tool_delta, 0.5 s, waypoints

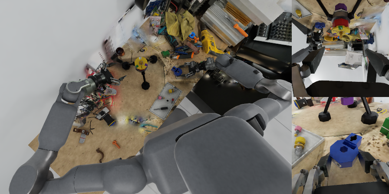R 236 1066 307, -86 51 -10, -10 2 99, 56. L -136 829 254, 65 56 52, -60 -5 80, 87. Camera 1094, 0 99 12, 100 0 0

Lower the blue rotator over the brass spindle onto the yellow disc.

R657510496448523530459 L500500500500500500501
